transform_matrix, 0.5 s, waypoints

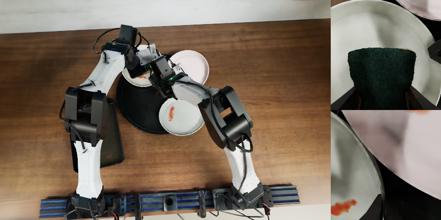R 471 23 22, 50 23 -84, -64 -55 -54, 3. L 511 82 71, 31 -27 -91, -91 -37 -20, 45. Camera -4 13 929, 36 -2 -93, -5 -100 0
right matrix: 0.583 -0.643 0.497 0.471 -0.803 -0.548 0.234 0.023 0.121 -0.536 -0.836 0.022; gripper: 0.003
left matrix: 0.280 -0.910 0.306 0.511 -0.890 -0.365 -0.273 0.082 0.361 -0.196 -0.912 0.071; gripper: 0.045

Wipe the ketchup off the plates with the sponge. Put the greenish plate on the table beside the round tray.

right matrix: 0.583 -0.643 0.497 0.471 -0.803 -0.548 0.234 0.023 0.121 -0.535 -0.836 0.022; gripper: 0.000
left matrix: 0.223 -0.928 0.300 0.526 -0.897 -0.315 -0.309 0.085 0.381 -0.201 -0.903 0.034; gripper: 0.000
